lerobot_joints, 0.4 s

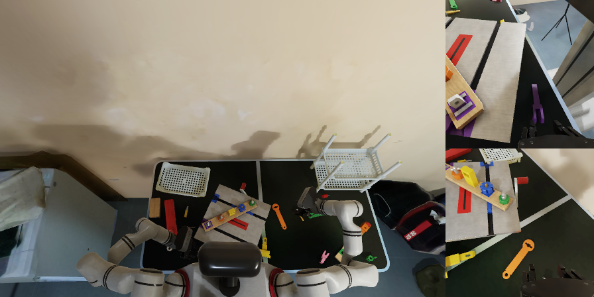R joints 12 81 -75 -91 -110 -93 126, 345 -332 153, 30 32 -90, 84 -53 9, 43. L joints -11 -77 124 106 96 68 -104, 154 159 63, -15 -49 -86, -96 28 1, 35. Camera -12 21 1329, 50 0 -87, 0 -100 0
{"right_j1.pos": 12.2, "right_j2.pos": 81.3, "right_j3.pos": -74.6, "right_j4.pos": -91.3, "right_j5.pos": -109.7, "right_j6.pos": -92.9, "right_j7.pos": 125.6, "right_grip.pos": 68, "left_j1.pos": -10.5, "left_j2.pos": -76.6, "left_j3.pos": 124.0, "left_j4.pos": 105.8, "left_j5.pos": 96.3, "left_j6.pos": 68.3, "left_j7.pos": -103.8, "left_grip.pos": 55}

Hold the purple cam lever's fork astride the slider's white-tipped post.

{"right_j1.pos": 12.2, "right_j2.pos": 81.3, "right_j3.pos": -74.6, "right_j4.pos": -91.3, "right_j5.pos": -109.7, "right_j6.pos": -92.9, "right_j7.pos": 125.6, "right_grip.pos": 69, "left_j1.pos": -10.4, "left_j2.pos": -78.5, "left_j3.pos": 125.1, "left_j4.pos": 103.6, "left_j5.pos": 97.2, "left_j6.pos": 67.3, "left_j7.pos": -102.4, "left_grip.pos": 57}
